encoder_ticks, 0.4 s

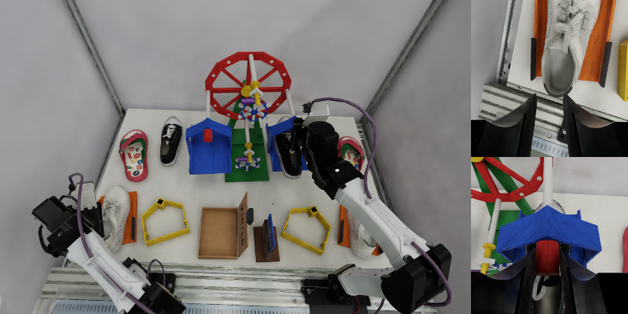R joints 27 77 70 -10 21 6, 407 -161 308, 96 9 -27, 9 -100 0, 26. L joints 54 44 46 -58 14 37, 127 448 150, 52 28 -81, 28 -95 -15, 28. Camera -127 33 931, 57 0 -82, 3 -100 3
2351,2926,2848,1936,2292,2121,26,2668,2552,2568,1387,2212,2471,28

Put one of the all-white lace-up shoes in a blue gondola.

2351,2926,2848,1936,2292,2121,0,2738,2553,2575,1352,2271,2542,28
